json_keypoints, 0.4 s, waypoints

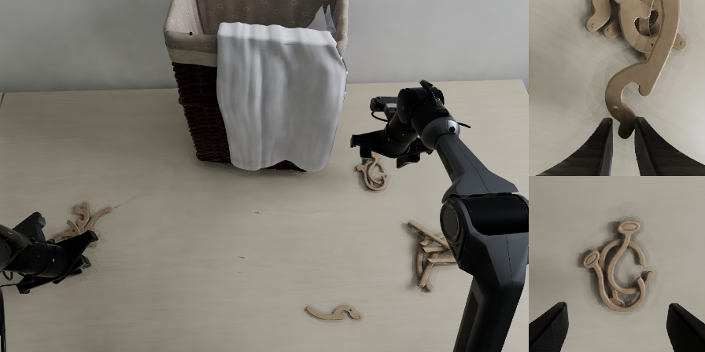R 458 -263 86, 7 1 -100, -10 -100 -1, 70. L 234 367 42, 19 -18 -97, 56 -79 26, 15. Camera -2 3 855, 48 -1 -88, 0 -100 1
{"right": {"points": [450.4, -263.8, 205.8, 462.8, -218.2, 86.6, 454.0, -307.9, 85.5]}, "left": {"points": [211.3, 388.0, 157.4, 244.3, 352.7, 46.2, 224.6, 380.6, 37.1]}}

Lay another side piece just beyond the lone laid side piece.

{"right": {"points": [450.4, -263.8, 205.7, 462.8, -218.3, 86.5, 454.1, -307.9, 85.4]}, "left": {"points": [211.5, 389.4, 175.8, 241.0, 360.2, 62.7, 229.8, 376.0, 57.5]}}
